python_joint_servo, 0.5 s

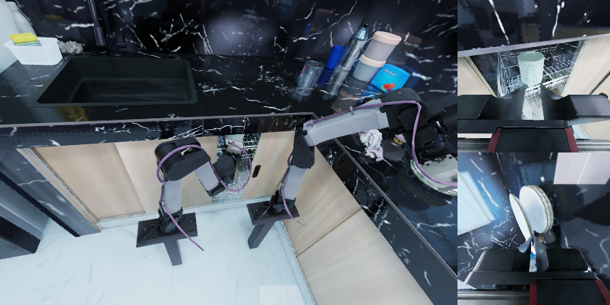R joints -122 83 126 -78 -9 84, -116 -532 88, -29 -76 -58, 22 53 -82, 7. L joints -70 97 25 85 -46 11, 249 -79 -187, 91 -38 16, -39 -92 -1, 33. Camera -331 150 416, 65 -24 -72, -22 -97 11
right.servo_j([-2.121, 1.451, 2.195, -1.367, -0.154, 1.471])
right.gripper.move(0.007)
left.servo_j([-1.222, 1.690, 0.439, 1.489, -0.806, 0.184])
left.gripper.move(0.033)

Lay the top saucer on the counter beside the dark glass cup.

right.servo_j([-2.124, 1.453, 2.207, -1.368, -0.158, 1.462])
right.gripper.move(0.000)
left.gripper.move(0.034)
